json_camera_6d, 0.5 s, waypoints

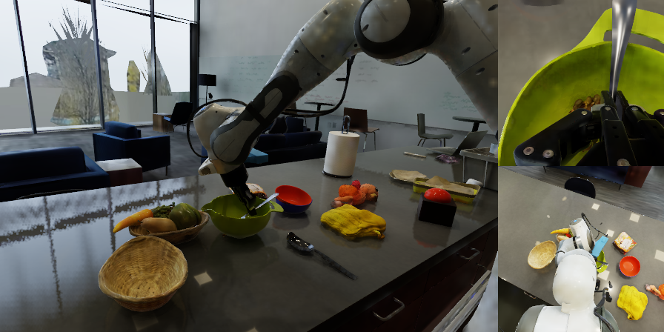R 8 139 900, 37 83 42, 44 24 -87, 7. Camera 446, 5 -96 -27
{"arm": {"position": [0.008, 0.139, 0.900], "rotation": [0.820, -0.503, 0.272, 0.437, 0.245, -0.866], "gripper": 0.007}}

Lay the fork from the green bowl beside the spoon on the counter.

{"arm": {"position": [0.025, 0.050, 0.847], "rotation": [0.937, -0.263, 0.231, 0.301, 0.266, -0.916], "gripper": 0.000}}
